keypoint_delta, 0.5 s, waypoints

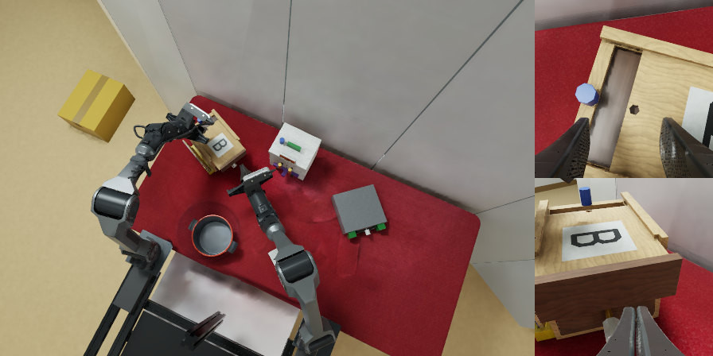R -102 1166 370, -40 28 87, 91 0 42, 0. L -255 1112 506, 31 83 47, 82 2 -57, 43. Camera 1290, -1 96 27, 100 1 0

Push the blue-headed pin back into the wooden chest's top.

R494505507498500498497500499 L492505521497505496487506496
